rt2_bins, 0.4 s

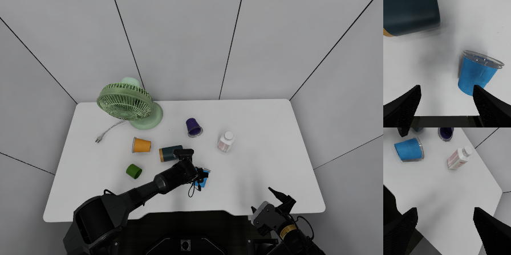R 166 -267 214, 70 14 -70, 62 -61 50, 80. L 274 -13 95, 16 0 -99, 1 -100 1, 77. Camera 79 -19 885, 47 -2 -88, -1 -100 2

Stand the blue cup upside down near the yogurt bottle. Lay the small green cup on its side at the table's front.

0 140 148 115 86 139 167 51 132 156 127 130 129 157 81
